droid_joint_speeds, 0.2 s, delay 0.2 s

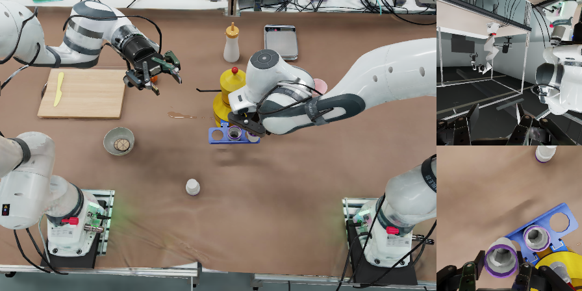R joints 12 4 47 -131 -5 133 -88, 258 -85 171, -4 -2 -100, 48 88 -3, 50. L joints -88 -8 67 -132 -70 67 -56, 221 162 468, -78 -62 8, 62 -78 -9, 60. Camera -285 17 1158, 44 2 -90, 3 -100 -1

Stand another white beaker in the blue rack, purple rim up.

[0.00, 0.00, 0.00, 0.00, -0.03, 0.00, 0.01, 0.88, 0.00, 0.00, 0.00, 0.00, 0.00, 0.00, 0.00, 0.30]
